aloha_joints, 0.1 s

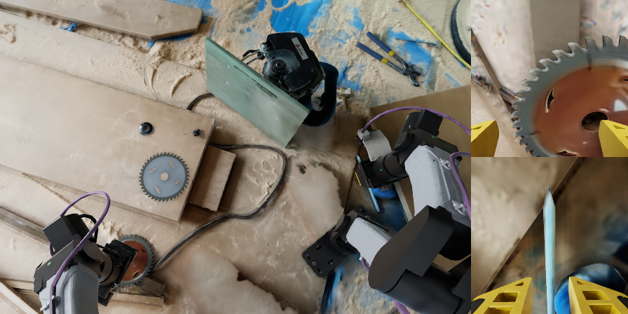R joints -66 72 34 -50 -1 -45, 76 -371 21, 4 -2 -100, -35 -94 1, 22. L joints 3 98 57 -52 -10 -26, 266 252 40, -6 18 -98, 47 -86 -19, 67. Camera 149 -9 770, 22 -16 -96, -61 -79 -1
[0.045, 1.704, 0.995, -0.910, -0.181, -0.448, 0.72, -1.154, 1.261, 0.602, -0.879, -0.026, -0.793, 0.24]

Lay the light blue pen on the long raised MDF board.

[0.041, 1.729, 0.988, -0.911, -0.183, -0.452, 0.72, -1.154, 1.282, 0.573, -0.828, -0.026, -0.792, 0.22]
